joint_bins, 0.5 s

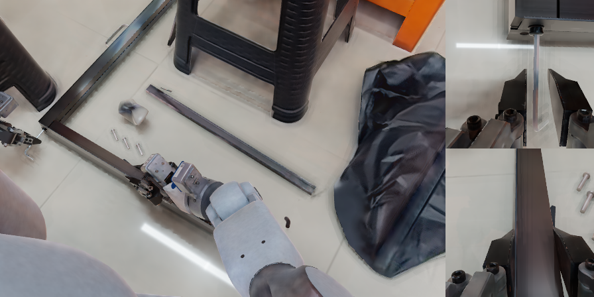R joints -32 63 -60 60 24 23 -32, 273 86 47, -10 86 -50, 99 12 0, 28. L joints 95 -28 6 -100 -77 -1 -17, 198 323 40, 43 -14 -89, 10 -97 20, 15. Camera 83 -309 951, 35 27 -89, 61 -79 0

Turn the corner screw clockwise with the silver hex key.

128 128 128 128 128 128 128 0 128 128 128 128 128 129 128 0
